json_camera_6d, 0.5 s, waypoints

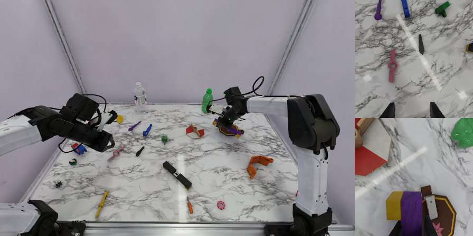R 224 26 883, -21 33 92, 56 -73 39, 18. L -261 93 637, 24 36 90, 88 31 -36, 41. Camera 659, 1 -77 -64
{"right": {"position": [0.224, 0.026, 0.883], "rotation": [-0.802, -0.596, 0.037, 0.560, -0.730, 0.391], "gripper": 0.018}, "left": {"position": [-0.261, 0.093, 0.637], "rotation": [0.403, -0.883, 0.242, 0.883, 0.305, -0.355], "gripper": 0.041}}

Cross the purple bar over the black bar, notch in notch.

{"right": {"position": [0.146, 0.030, 0.820], "rotation": [-0.873, -0.427, -0.234, 0.366, -0.893, 0.263], "gripper": 0.004}, "left": {"position": [-0.258, 0.092, 0.636], "rotation": [0.405, -0.882, 0.241, 0.880, 0.305, -0.364], "gripper": 0.042}}
